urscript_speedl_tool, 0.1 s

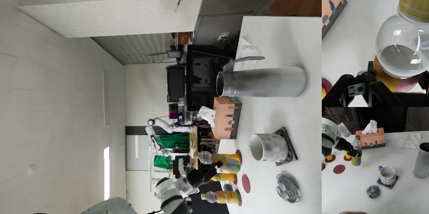R 812 218 60, -18 79 -59, -97 -3 26, 61. Camera 386, 97 -7 -25, 7 100 0

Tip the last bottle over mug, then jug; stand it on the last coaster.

speedl(in_tool([-0.082, -0.092, -0.044, 0.35, 0.35, -0.34]), a=5)
rq_move(192)
